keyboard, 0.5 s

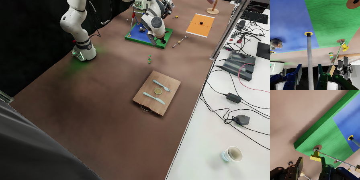R 220 744 1043, 27 78 57, -46 -42 79, 40. L 199 701 1276, -43 53 -74, 84 -7 -54, 37. Camera 845, -2 83 56, 100 2 0

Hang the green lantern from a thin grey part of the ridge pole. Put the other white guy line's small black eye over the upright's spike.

R> a65 r34 s107 k24 q27 l4 L> d56 r3 s10 k11 e27 l34 x1
